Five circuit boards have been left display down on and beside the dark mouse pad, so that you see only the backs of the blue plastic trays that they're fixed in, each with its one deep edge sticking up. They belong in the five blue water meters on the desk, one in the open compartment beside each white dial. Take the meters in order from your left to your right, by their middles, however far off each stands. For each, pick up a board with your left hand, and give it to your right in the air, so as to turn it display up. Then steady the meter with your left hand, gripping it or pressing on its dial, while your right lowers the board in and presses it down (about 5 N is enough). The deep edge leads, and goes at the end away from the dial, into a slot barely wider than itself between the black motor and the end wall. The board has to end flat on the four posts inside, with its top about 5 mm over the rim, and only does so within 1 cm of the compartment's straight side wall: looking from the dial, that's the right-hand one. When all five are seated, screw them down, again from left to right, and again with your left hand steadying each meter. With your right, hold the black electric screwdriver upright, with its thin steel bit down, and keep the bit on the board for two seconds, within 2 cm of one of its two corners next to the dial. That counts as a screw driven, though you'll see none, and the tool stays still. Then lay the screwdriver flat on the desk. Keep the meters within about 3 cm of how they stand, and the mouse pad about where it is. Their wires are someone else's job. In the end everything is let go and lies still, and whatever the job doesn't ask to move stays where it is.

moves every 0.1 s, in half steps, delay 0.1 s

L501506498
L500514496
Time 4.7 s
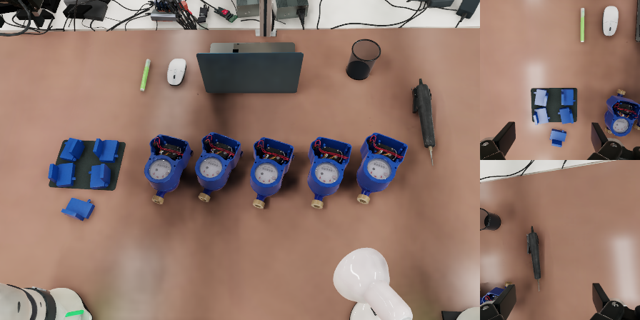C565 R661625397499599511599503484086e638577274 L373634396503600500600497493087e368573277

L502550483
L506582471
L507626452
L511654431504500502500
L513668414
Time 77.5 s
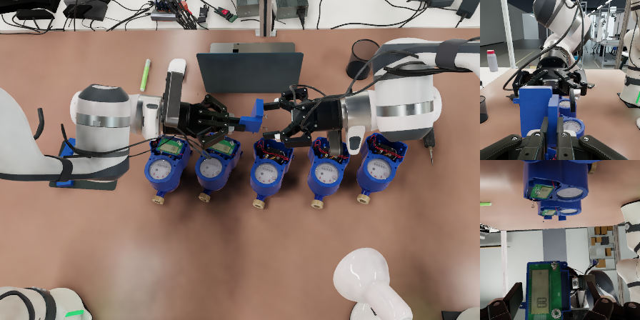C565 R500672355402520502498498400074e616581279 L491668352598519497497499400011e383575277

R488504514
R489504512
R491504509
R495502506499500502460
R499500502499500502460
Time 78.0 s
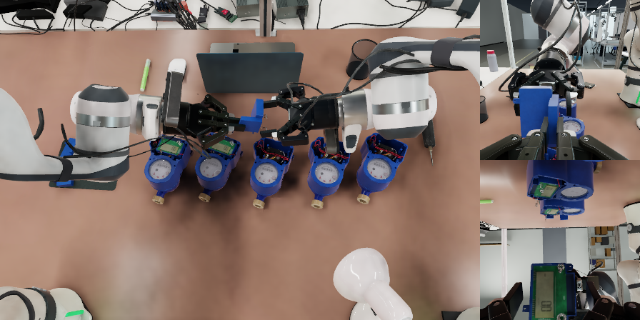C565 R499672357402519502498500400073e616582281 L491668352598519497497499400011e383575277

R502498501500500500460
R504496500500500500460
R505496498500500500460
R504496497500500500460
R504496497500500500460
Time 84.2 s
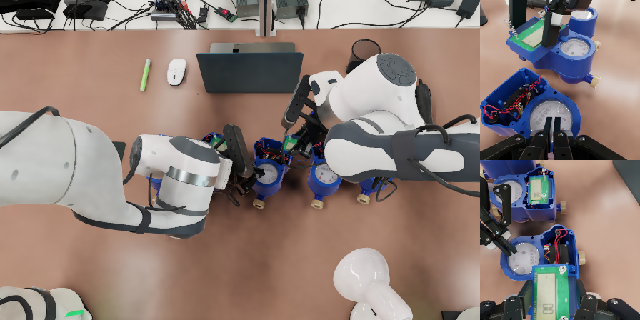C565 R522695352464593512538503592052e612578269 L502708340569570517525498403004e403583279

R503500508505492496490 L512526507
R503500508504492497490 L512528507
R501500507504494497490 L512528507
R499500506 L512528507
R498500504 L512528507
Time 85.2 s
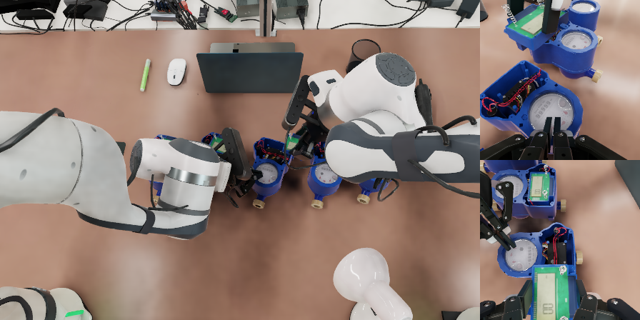C565 R522695353466593513534500594052e612578269 L500711340569571517526499403004e404583280

L515528506
L514528503
L514528503
L514528503
L514528503
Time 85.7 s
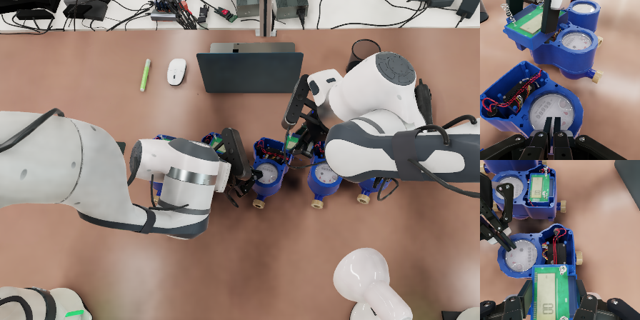C565 R522695353466593513534500594052e612578269 L500711340569570518526499403004e405583280

L514528503
L514528503
L510528503
L504528500
L500528500
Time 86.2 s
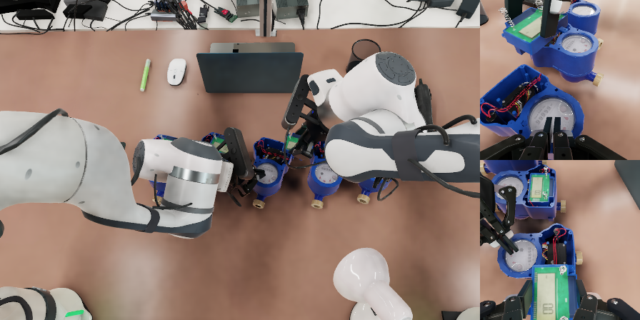C565 R522695353466593513534500594052e612578269 L502711340570569518525500403004e405584280

L496528498
L495528497
L495528497
R494504503 L495526497
R489506503498500499490 L495526497
R469514508497500496490 L495526497
R448522513496500491490 L495526497
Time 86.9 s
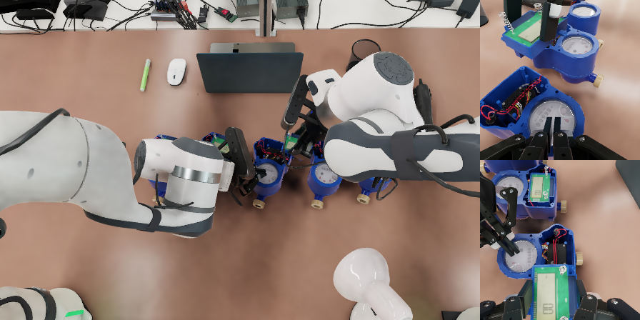C565 R521696353466593512533499594052e611579271 L503711341570569518525500403004e406584280

R430530517494500490490 L495526497
R419534521494500490490 L495526497
R435530520495502493490 L495526497
R454524519496502495490 L495526497
R476524512 L495526497
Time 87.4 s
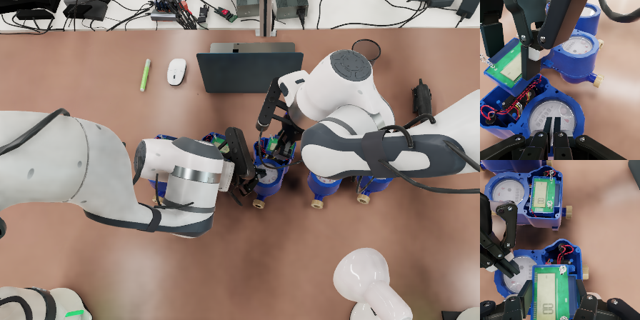C565 R511701355472596510531500595052e605583277 L503711341570569518525500403004e406584280

R489524508 L495526497
R498528504 L495526497
R499530502 L495526497
R497522505 L495526497
R496512512 L495526497
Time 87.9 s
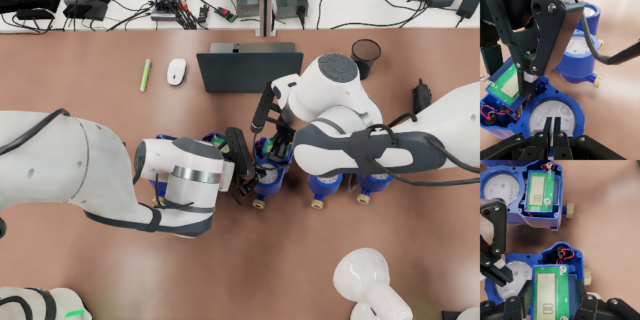C565 R510707356474596508531501595052e603587281 L503711341570569518525500403004e406584280

R495504513503504504490 L495526497
R497500514503504504490 L494528495
R499502515 L494528495
R500502518 L494526495
R500502521 L494528495
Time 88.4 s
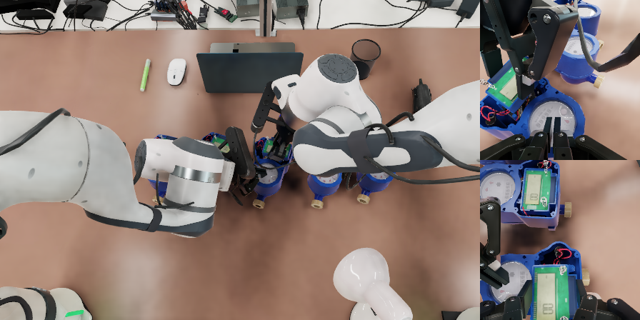C565 R510707357474596508531501595052e602587282 L503711341570569518525500403004e406584280

R501502523 L492528494
R500502521 L492526494
R501502516 L491526495
R500502513 L491526495
R498504512 L492528494
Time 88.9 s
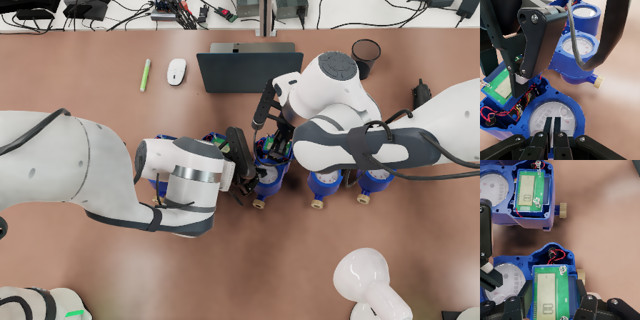C565 R510708359474596508532501595052e602588283 L503711341570569518525500403004e406584280

R495512513 L492528494
R493522514 L492528494
R492528511 L490528493
R493530510 L490528493
R494526508 L490528493
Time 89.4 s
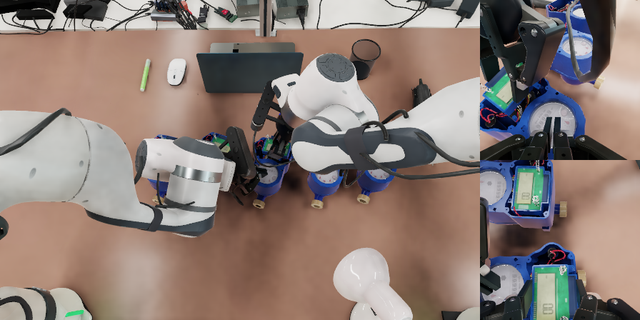C565 R509711359474596508532501595052e601589284 L504711341570569518525500403004e406585280

R494518503 L488528493
R494512499 L488528493
R496504498 L488528493
R499500497 L488528493
L488528493
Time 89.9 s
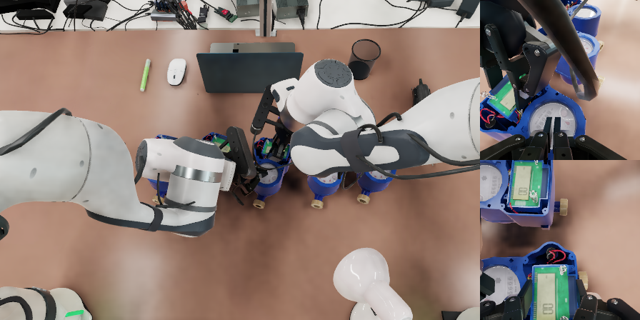C565 R509713360474596508532501595052e600591286 L504711341570569518525500403004e406585280

R500500496 L488528493
R500504496 L488528493
R500506496 L488528493
R500506496 L488528493
R500508496 L488528493
R500506496 L488528493
R500506496 L488528493
R500506496 L488528493
R500506496 L488528493
R502506496 L488528493
R503506495 L489528492
R503506495 L489528492
R504504493 L489528492
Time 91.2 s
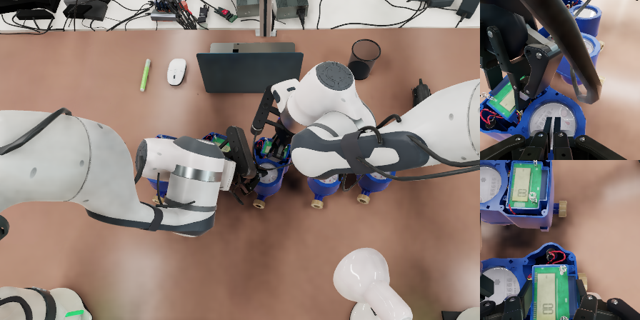C565 R509714360472596509532500595052e600591286 L504711341570569518525500403004e406585281

R504504493 L489528492
R504500493498502499514 L489528492
R504494493 L489528492
R504484493498502499505 L489528492
R504476493 L489528492
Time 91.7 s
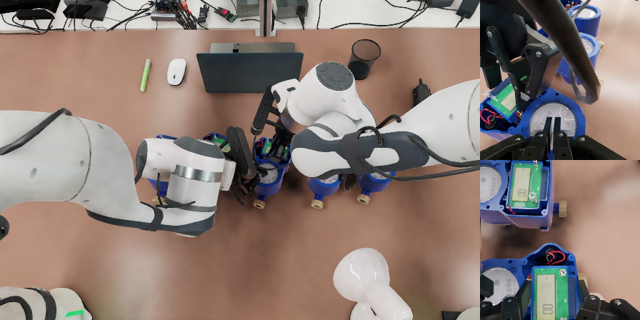C565 R509714360472596509532500595066e600591286 L504711341570569518525500403004e406585281

R504476493498502499492 L488526493
R504476493 L488528493
R504476493 L488526493
R504478493 L488526493
R506480492 L486528493
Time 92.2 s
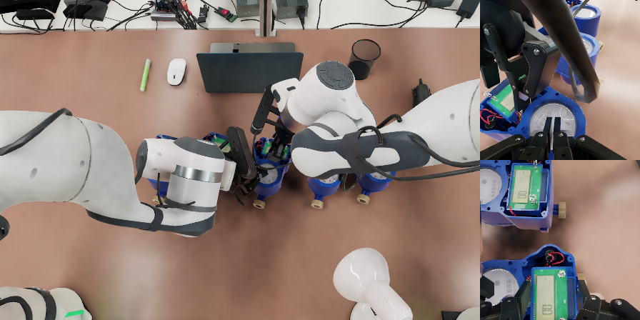C565 R509712360472596510532500595057e601590285 L504711341570569518525500403004e406585280

R505486494 L488526493
R505494496 L488526493
R505502498 L488528493
R504506497 L488526493
R503506499 L488526493
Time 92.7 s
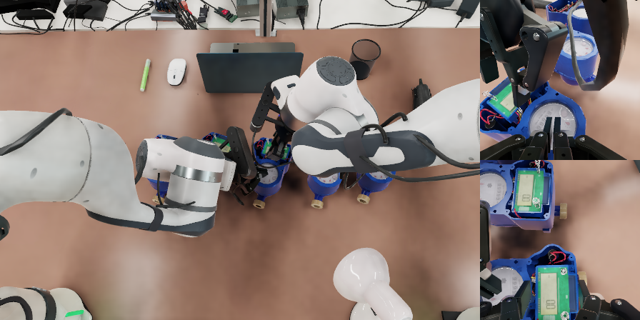C565 R509710359473596509533500594057e601589284 L504711341570569518525500403004e406585280

R503506499 L488528493
L488528493
L486526493
R497504501502500501477 L488526493
R496506503502500501477 L486528493
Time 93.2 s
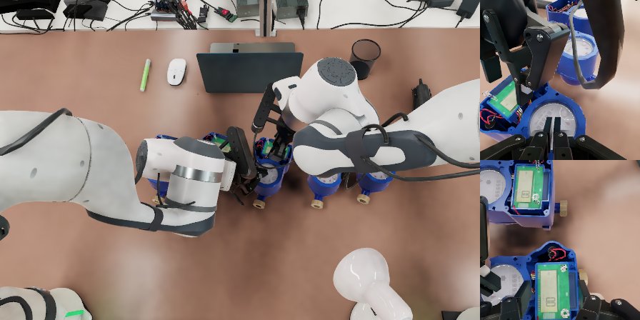C565 R510711359473596509533501594057e601589284 L504711341570569518525500403004e406585280

R496512503502500501460 L486528493
R496518503502500501470 L488526493
R495518504502500501477 L488526493
R495522506502500501489 L488526493
R493526505 L486528493
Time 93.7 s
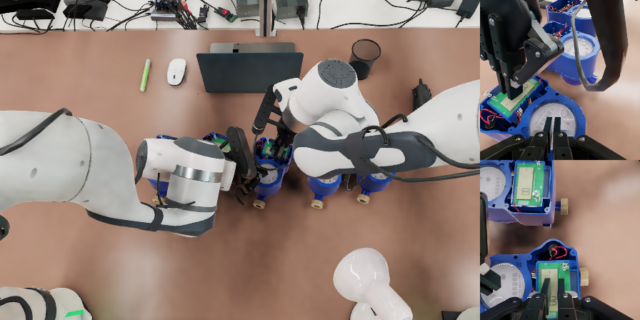C565 R510712358473596508533501594012e601589284 L504711341570569518525500403004e406585280

R493528505 L486528493
R493530505 L486528493
R493534505 L487528491
R493532505 L487528491
R493532505 L487528491
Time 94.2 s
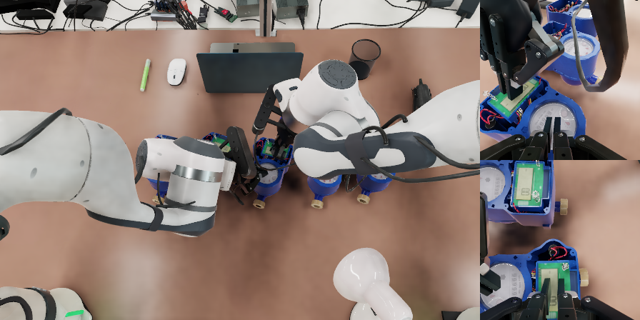C565 R510712358473596509533501594012e602588284 L504711341570569518525500403004e406585280

R493532505 L487528491
R493532505 L487528491
R493532505 L487528491
R493532505 L487528491
R493532505 L487528491
R493532505 L487528491
R494524503 L487520491
R494516503 L487514491
R504486500 L487486491
R516456495 L487456491
R542428484 L472432492495498506496
R570406469 L458406494493494505514
R578410464 L413404497486484506500
R575422460 L368408501478476507500
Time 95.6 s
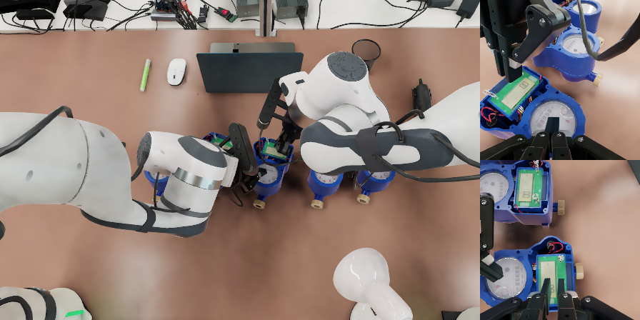C565 R516702358473596510535500594012e606584279 L502709342566574516527496404013e403583279

R552452466500496500513 L321424501472468510500
R529476475499496502513 L292440497468462513495
R511492483499496502530 L280448488466460514508
R502498492498494504519 L276454484466458514509
R499498497498496504535 L278456483467456515522
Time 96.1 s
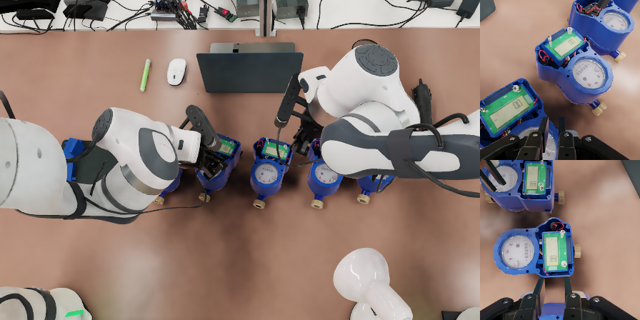C565 R522696354474596510535499594037e611579271 L469706346553584513550482415026e387575272

R497496501498496504523 L281458482470454514511
R497494501499496502531 L285458484472454515509
R497496501499498502520 L286460485474452516500
R497496501500498500513 L290462487476450519500
R497496501500500500505 L292466488478450520500
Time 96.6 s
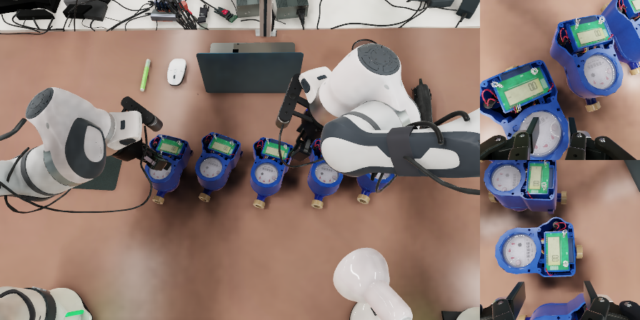C565 R522696353473596509533501594074e611579271 L429705348538592507575474439037e372571261

R497496501 L294468489482448522500
R497496501 L294472491483448523500
R497496501 L293474493487446525500
L293474493488446527500
L295476494490446528500
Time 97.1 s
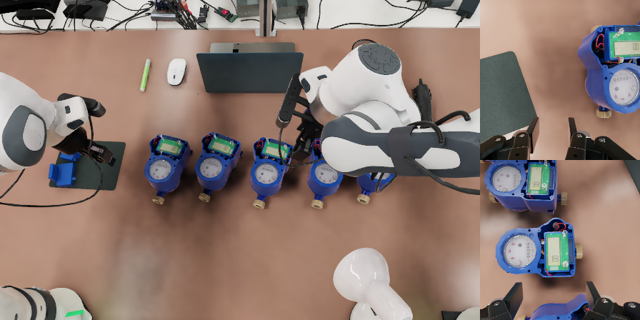C565 R522696354473596509533500594074e611579271 L391706350523597503593479470037e367570254

L297476495490446528500
L306484500491448529500
L314492502493448530500
L351514503495458527500
L387534504496468520500
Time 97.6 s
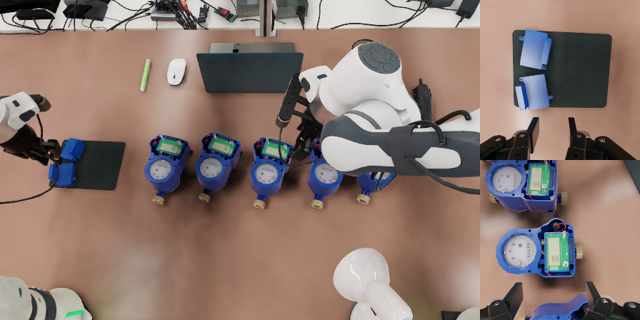C565 R522696354473596509533500594074e611579271 L355707349507600501600493502037e367570256

L433534508499480515500
L462528512501488512500
L478510511502494510500
L485494510504496509500
L485482510507496508500
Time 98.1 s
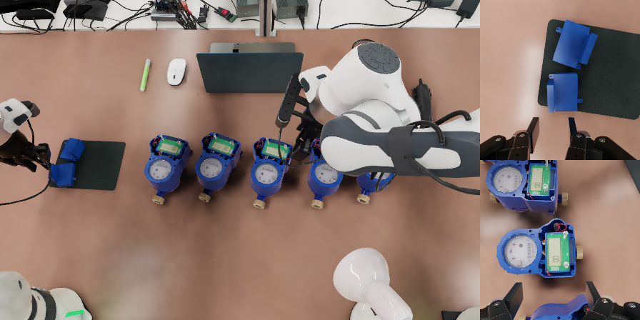C565 R522696353473596509533500595074e611579271 L349715349504600497599496510037e365571264

L486478509507498508500
L487478507507498508500
L486478504507498508500
L489480503505498507500
L494480499504498505500
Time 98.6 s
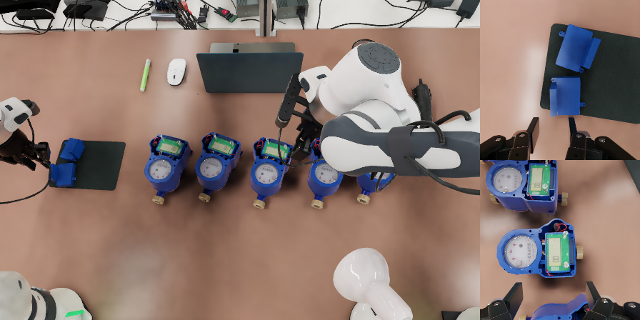C565 R522696353473596509533501594074e611579271 L347714351502600499599498510037e365571264

L497482496
L501488494
L503494490
L504500488
L503504490
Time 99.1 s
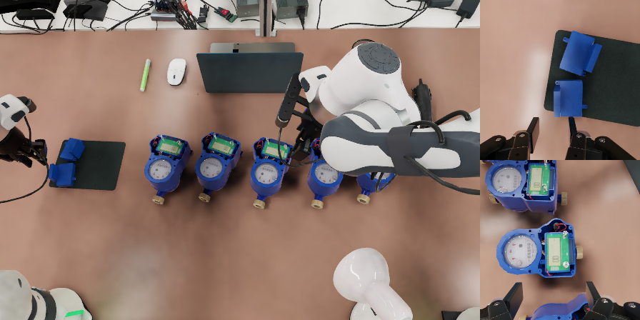C565 R522696353473596509533501594074e611579271 L347711351500600501599499511037e366571262

L501504494
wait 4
L499504502
L498508504
L499530506
L498552508
L498584512
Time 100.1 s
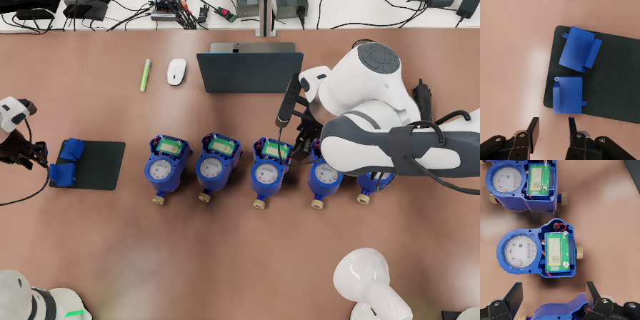C565 R522696353473596509533501594074e611579271 L347712350500600501599499511037e366571262

L498610517
L497616519
L497614519
L496586520498500499495
L495560522498500499495
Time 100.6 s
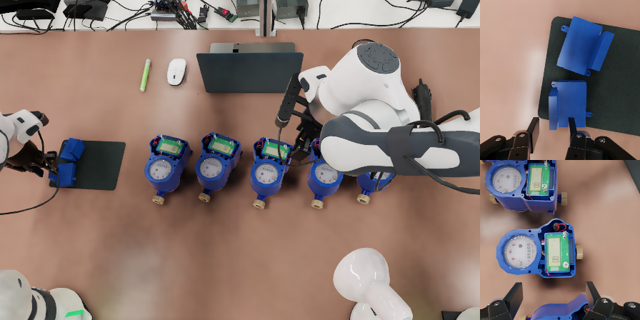C565 R522696354473596509533501594074e611579271 L347728350501600501599499511036e363573275

L493536521500500500487
L493522521502500501491
L493518517502500501485
L494518515502500501492
L495518513500500500487
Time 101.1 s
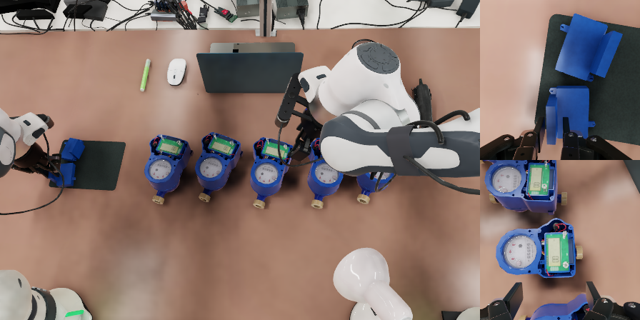C565 R522696354473596509533501594074e611579271 L347731351501600500599499510016e362575280

L493518512500500500494
L493518512500500500489
L494518511500500500493
L496518512500500500494
L496518512500500500494
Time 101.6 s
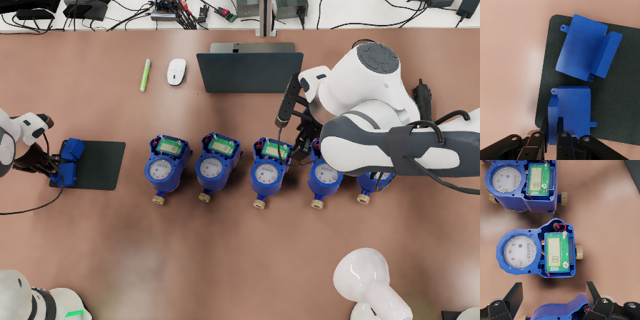C565 R522696354473596509533501594074e611579271 L347731351501600500599499510011e362575280

L496518512
L496518512
L496518512
L496518512
L496518512
L496512512500500500490
L496506512
L496474512
L494446511
L502404505
L507364499499500497490
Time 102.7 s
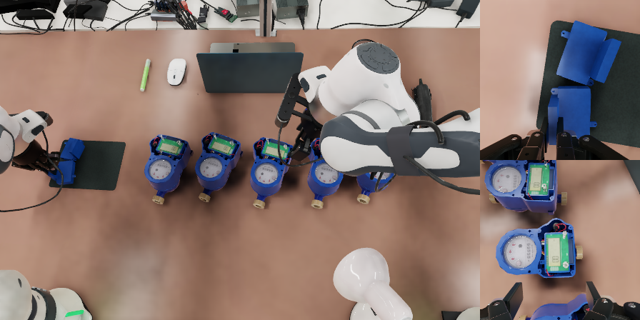C565 R522696354473596509533501594074e611579271 L346728353501600500599500510011e363574276

L543340496503496490490
L579332492506492480490
L637358488507488465490
L680386488508488455490
R502498501500506504500 L705422488506488449490
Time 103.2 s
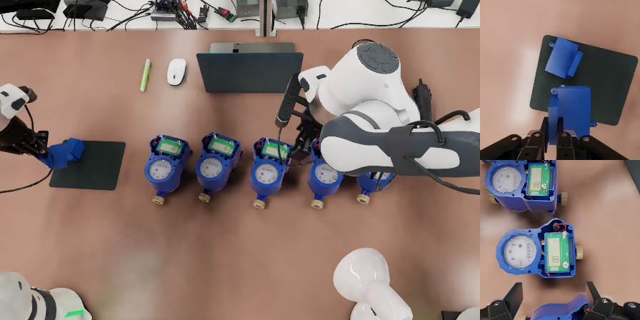C565 R522696354473596509533501594074e611579271 L359702355512599502598488518011e367570258

R502494501497512510500 L712446487506488446490
R502486501492530523500 L711460486504488446490
R505478498488546536500 L709464485502488445490
R514472499481560549500 L708460487502488445490
R524464492476566555500 L707456489502488445490
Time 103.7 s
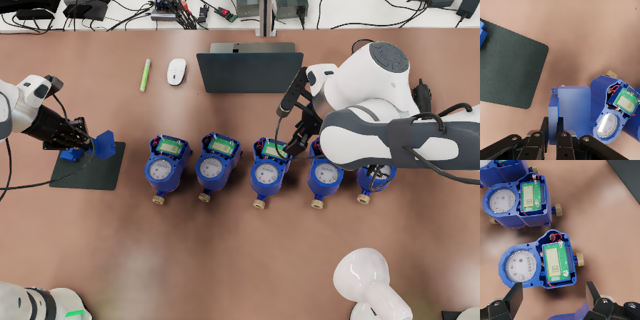C565 R519694356459591510552514584074e612578271 L398695354544590506585456528011e368570251

R532456490469568558500 L705456493502486445490
R535452489467568559500 L701458495500486444490
R532450490459566560500 L699464500499488445490
R531452489457562561500 L697470504498488447490
R526452489450556562500 L699472512496488448490
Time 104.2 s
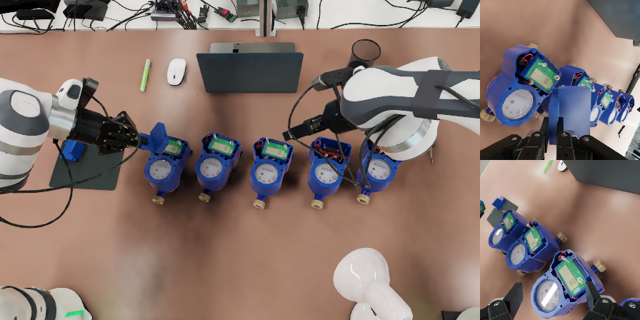C565 R521687357431571514568558545074e616576267 L436686352573568511561430537011e369570254

R525450491446552564500 L701474518496490448490
R525450491442546567500 L704474519494490447490
R526450493440544568500 L706472520494492447490
R526450493432540568500 L708472521492492446490
R526448493431536567500 L708470521492494446490
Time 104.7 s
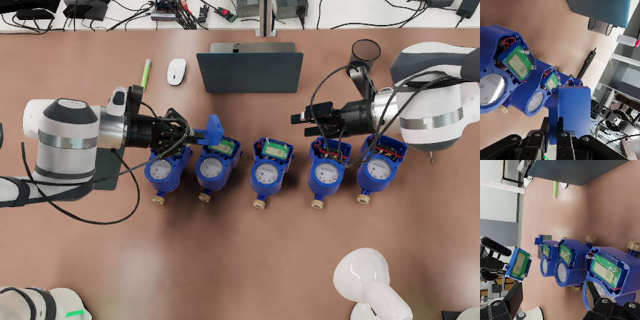C565 R522679357410542515542591496074e619576267 L472680352590541513532416545011e377572267

R523450494430530565500 L699472521492494446490
R522454498431526563500 L689474523493494449490
R518466500444518550500 L651482523496494460490
R514478503459514539500 L617486523498494470490
R513488505476510524500 L572490522501494480490
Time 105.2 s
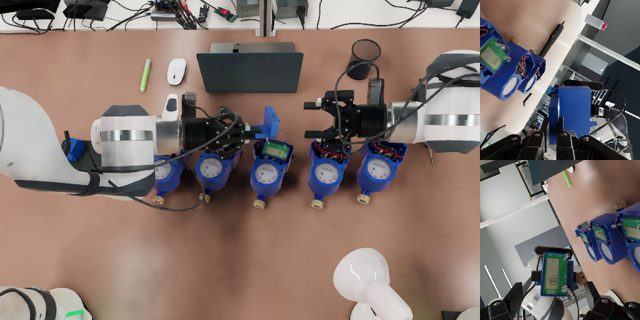C565 R524671356402514515506589455074e622576269 L504677352598515513507414551011e387578282

R511492506488510514500 L542488520503494486490
R511492506494508508500 L521486516505494491490
R509490505497508505500 L513486509505496494490
R510490503499508506500 L511486508505496494490
R512490504500508504500 L510486507505496494490
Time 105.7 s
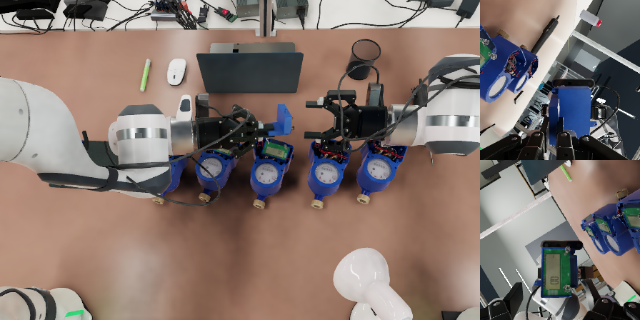C565 R524671356402511515502586450074e622577272 L508676354598512513503414552011e391580286

R511494501501506503500 L509490505505496496490
R510496498 L508496502
R506496497 L504498500
R503494495
R501494494
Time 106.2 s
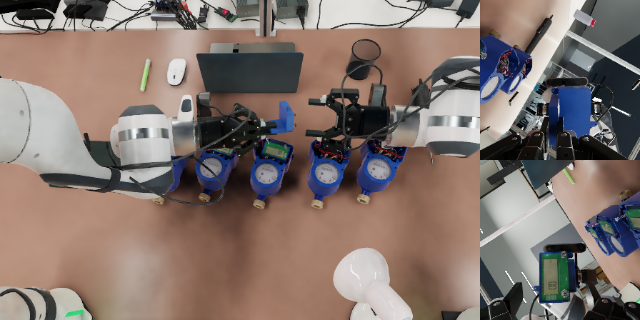C565 R525671357402509518499586448074e622577271 L509675354598509515501413550011e391580286

R501496494 L498502504
R500498496 L498502504
hold
hold
R499504502
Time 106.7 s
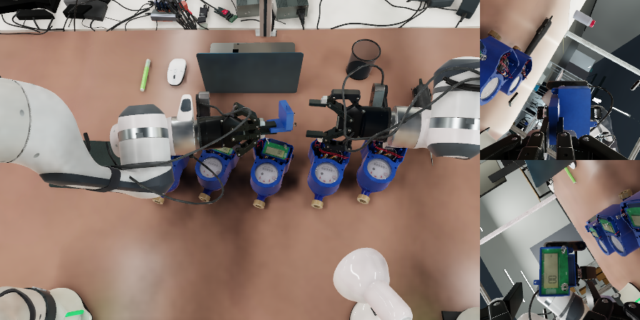C565 R525670356402509518499587450074e622576270 L509675355598509515500413550011e391580286

R498504504
R495504504
R490506506
R473510513
R457516518
R442522524
R431526532501500498500
R440526532
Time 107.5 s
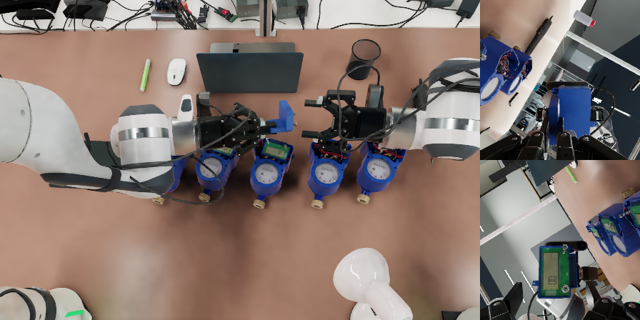C565 R521670356402509519499587451074e622577271 L509675355598509515501413550011e391580286

R453526529
R468522526
R478518525
R482516522
R484514518
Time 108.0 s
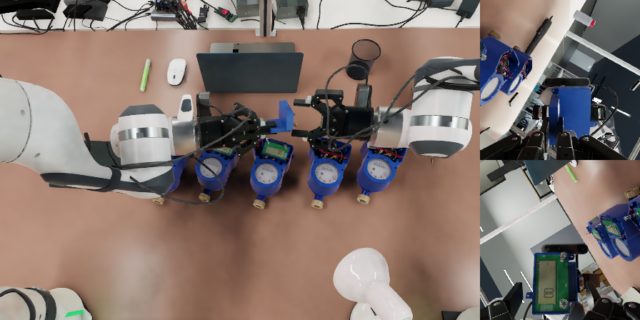C565 R517672358402509518499587451074e620578274 L509675355598509515501413550011e391580286

R484514518
R482514518
R483512516498500499460
R487510511498500499460
R494508508500500500460
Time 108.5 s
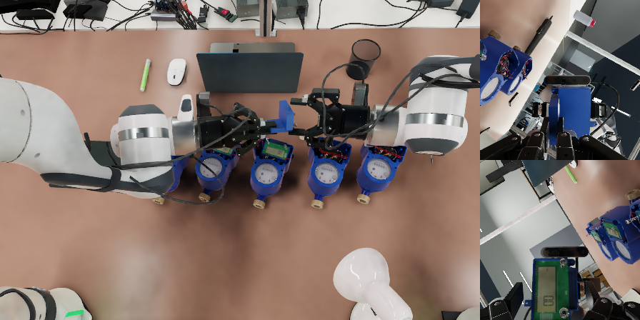C565 R515673359402510518499587451065e620579276 L509675355598509515501413550011e391580286

R500502504500500500460
R504500500500500500460
R505498498500500500460 L505496496
R505498498500500500460 L505496496
R505498498 L505496496
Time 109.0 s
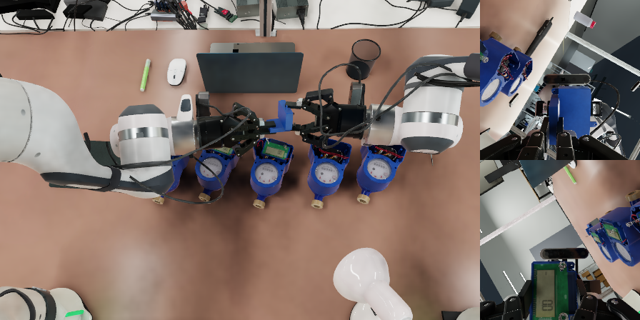C565 R515673360402509518499587450052e620580278 L508675355598509516500413550011e391580286

R505498498 L505496496
R505498498 L503496495
R505498498 L503496495
R504498497 L503496495
R504498497 L503496495
R504498497 L503498495
R504498497 L503498495
R504500497 L503498495
R504500497 L503498495
R504500497 L503498495
R504500497 L501498494
R504500497 L501498494500500500522
R504500497 L500498496500500500522
L500498496500500500522
R500500496 L495504502499498502512
